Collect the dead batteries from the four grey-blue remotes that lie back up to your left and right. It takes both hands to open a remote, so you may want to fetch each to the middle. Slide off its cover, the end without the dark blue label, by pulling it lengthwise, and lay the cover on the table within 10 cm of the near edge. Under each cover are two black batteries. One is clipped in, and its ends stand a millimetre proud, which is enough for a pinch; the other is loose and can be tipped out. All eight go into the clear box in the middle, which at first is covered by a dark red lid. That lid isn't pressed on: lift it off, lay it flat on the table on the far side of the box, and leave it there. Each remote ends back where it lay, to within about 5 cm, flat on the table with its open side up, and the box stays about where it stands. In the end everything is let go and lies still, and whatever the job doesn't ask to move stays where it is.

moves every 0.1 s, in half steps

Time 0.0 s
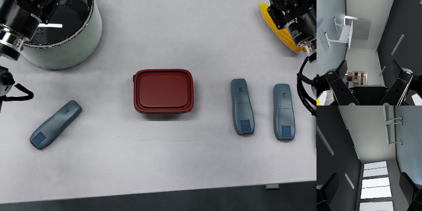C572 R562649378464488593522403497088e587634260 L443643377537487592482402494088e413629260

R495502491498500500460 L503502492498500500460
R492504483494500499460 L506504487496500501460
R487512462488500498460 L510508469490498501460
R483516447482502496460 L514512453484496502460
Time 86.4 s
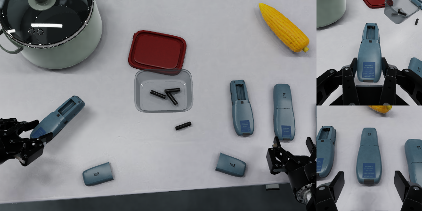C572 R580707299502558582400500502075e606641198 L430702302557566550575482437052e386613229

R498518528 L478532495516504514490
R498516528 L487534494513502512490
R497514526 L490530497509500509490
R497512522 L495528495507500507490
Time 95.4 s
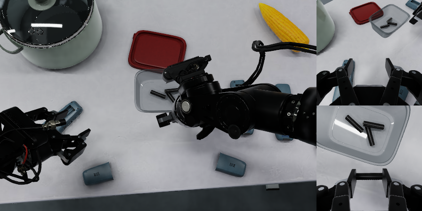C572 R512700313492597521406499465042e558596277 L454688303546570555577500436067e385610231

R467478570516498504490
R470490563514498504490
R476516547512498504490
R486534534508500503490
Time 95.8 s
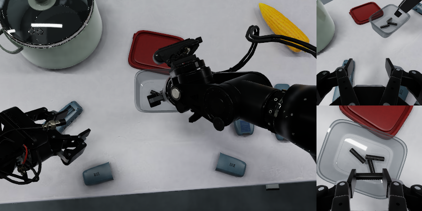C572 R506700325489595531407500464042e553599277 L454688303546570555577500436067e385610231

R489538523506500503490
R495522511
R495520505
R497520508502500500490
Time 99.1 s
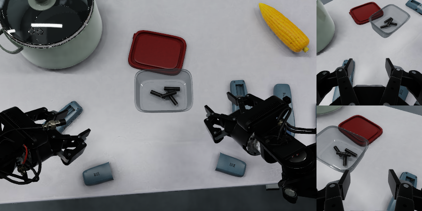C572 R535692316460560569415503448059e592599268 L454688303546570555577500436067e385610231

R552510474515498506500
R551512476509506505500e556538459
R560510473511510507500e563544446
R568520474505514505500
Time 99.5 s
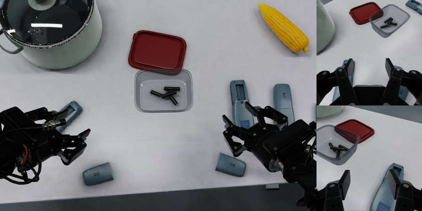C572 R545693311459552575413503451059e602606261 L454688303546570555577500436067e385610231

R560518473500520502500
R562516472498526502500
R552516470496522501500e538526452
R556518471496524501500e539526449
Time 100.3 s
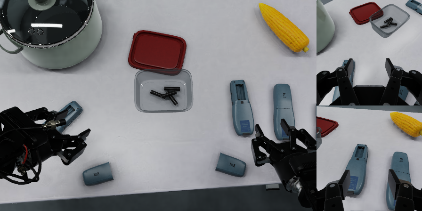C572 R566697304485552584402501482059e616619236 L454688303546570555577500436067e385610231

R561536451488524500500
R539524467492516499500e508524435
R530516474496512499500e503522444
R524518473496512501500
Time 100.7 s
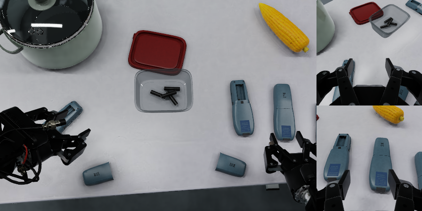C572 R574701299496555583400501494059e618623223 L454688303546570555577500436067e385610231

R519516478496510501500
R514510486496508501500
R511506489498508502500
R509506489498506502500
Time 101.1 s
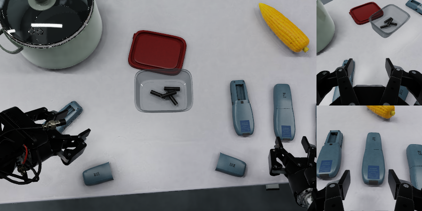C572 R578702297500557582400501500059e618625218 L454688303546570555577500436067e385610231

R510508487498506502500
R511504491498506500500
R505504493
R499506492
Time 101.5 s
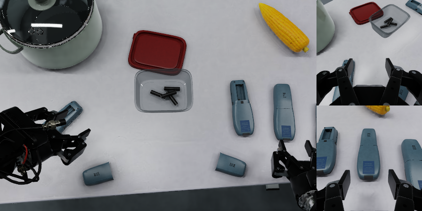C572 R580703295503558582400501503059e618626215 L454688303546570555577500436067e385610231

hold
hold
hold
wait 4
R500508512502500502516
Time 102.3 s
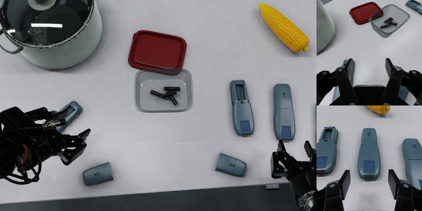C572 R579704295502558582400500503062e617627215 L454688303546570555577500436067e385610231

R501516522500500500516
R501524536500502500510
R497524540e480536501
R497522536e480536497
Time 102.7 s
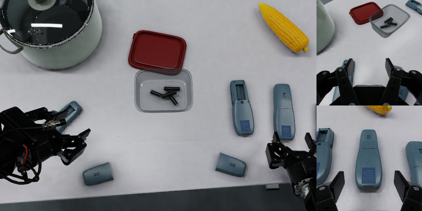C572 R580708302503557582400500503075e615632217 L454688303546570555577500436067e385610231

R498520516
R498514514
R500510518
R500510518
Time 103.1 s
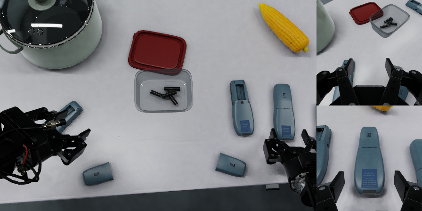C572 R580711305503558582400500503075e613635217 L454688303546570555577500436067e385610231

R500508516e487520492
R500508514e487520488
R499514506
R499512510
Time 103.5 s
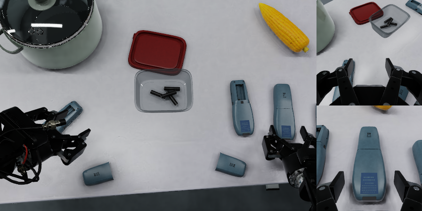C572 R580713308503558582400500503075e611638217 L454688303546570555577500436067e385610231

R498506512
R499502506
hold
hold
hold
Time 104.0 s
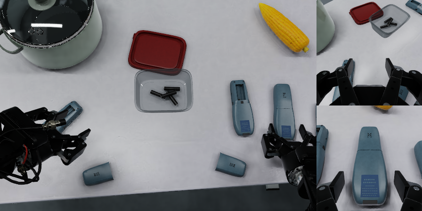C572 R580714309503557582400500503075e610639217 L454688303546570555577500436067e385610231

R500498502500500500460 L500500500498500500494
R500498502500500500460 L500500500498500500494
R500498502500500500460
R500500500500500500460
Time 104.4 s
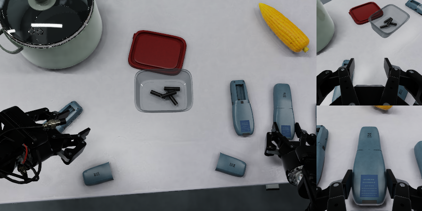C572 R580714309503558582400500503053e610639217 L454688303546571554577500436062e386610232

R500500500500500500460
R500500500500500500460
R500492498 L502502498500502502500
R501484496 L502502498500504502500
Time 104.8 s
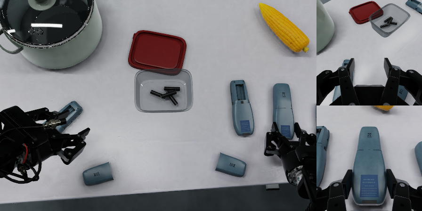C572 R579713309502558582400500503053e611638217 L454688303546571554576500435062e386610232

R503468490 L504502499500506502500
R504458484 L504504499499506504500
R496458481500492498490e515476474 L506504497497512506500
R489466478500486498490e516476472 L508506497497516508500
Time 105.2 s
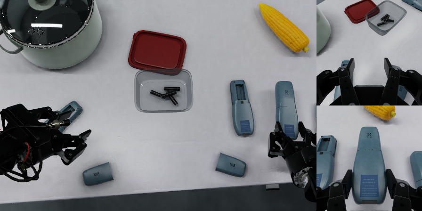C572 R578705306500557582400500500053e614634214 L455689302547573550571502430062e386609233

R473484474498476500490 L508506501499516508500
R463494477498468500490 L510506497499516508500
R462496479500466498490 L508506497497518508500
R460496481500464498490 L510506497497518508500
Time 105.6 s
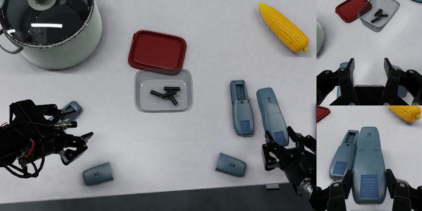C572 R569703301481557579403499477053e617629213 L456690302548577543562505422062e387609236

R460498483500464498490 L508506501499518510500
R462498483500464498490 L510508497499518508500
R462498483500464498490 L510506499497518508500
R462498483502464498490 L508508497497518510500
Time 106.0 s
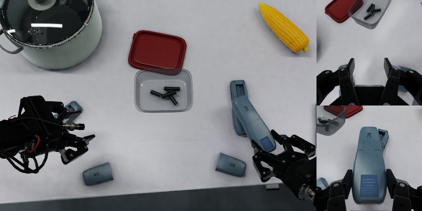C572 R560703297460557571413499452053e618625215 L458692302548580535551507414062e388609240

R460498483502464498490 L510506499499518508500
R460498485500464498490 L510508497497518508500
R460496485500464498490 L510506497497518510500
R459496487502464498490 L512506498499518510500
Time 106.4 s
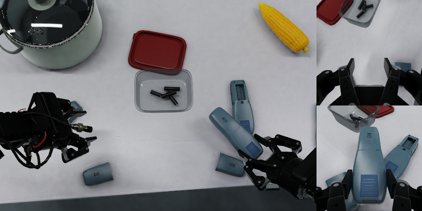C572 R550702293443558558429500430053e618625219 L460693301547584528539509408062e391609245

R453498486502466500490 L512506498499518508500
R445500487500468500490 L512506498497518508500
R437502490500474500490 L514506498497518510500e518484535
R434500496502482500490 L519506496499518508500e521480539
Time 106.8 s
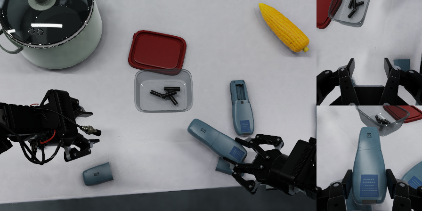C572 R540703290432558545445500417053e616627224 L462694300545587520526509404062e394608250

R430502495502486502490e483518538 L521504497499520508500
R430502495502488502490e483516540 L519506496499520510500
R435498502502490502490 L519506496499518510500
R437498500502492502490 L521506495497518508500e529478538
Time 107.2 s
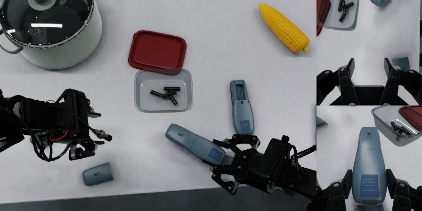C572 R527704289429558540451500413053e613631231 L466695299541590513513508401062e398606256

R440502496502492502490 L521506495497520508500e533470541
R440502494500492502490e479512538 L518504498501520510500
R446504495500492500490e479508542 L521504497499518510500
R449498502502492500490 L521506495497518510500
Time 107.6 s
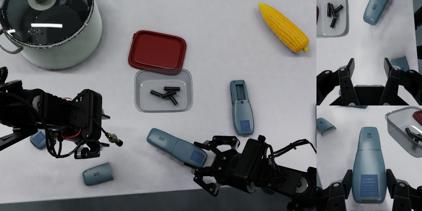C572 R516705288427558536456500410053e609634237 L469696299537593507499507400062e404602263

R454500500502494500490 L521508495499520508500e544474536
R454502496502494500490 L519508494499520508500e548468536
R458506497500494502490e478506533 L521506497498522512500
R462512497500494502490e475502535 L527508493496526514500
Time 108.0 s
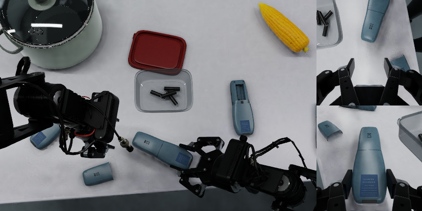C572 R508707286425558533459500409053e604636241 L473698297531595500484505401062e413598270

R467510504 L529518492496524512500
R467508502502496500490 L529526492499522510500e567490531
R474512497 L526530489499518508500e567488529
R480514497500496500490 L521526495499518508500
